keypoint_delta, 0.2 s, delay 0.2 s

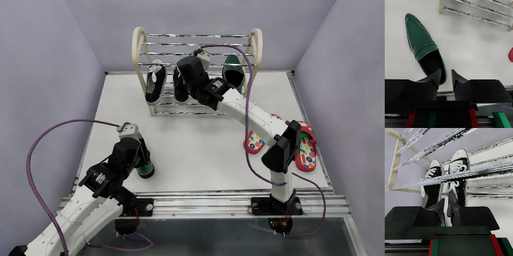R -49 566 539, -29 44 85, 87 49 4, 15. L -195 712 298, 9 63 77, 98 -20 5, 28. Camera 855, 0 86 50, 100 0 0

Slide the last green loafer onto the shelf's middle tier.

R517481485501514493494508494 L500500500504499500496501500
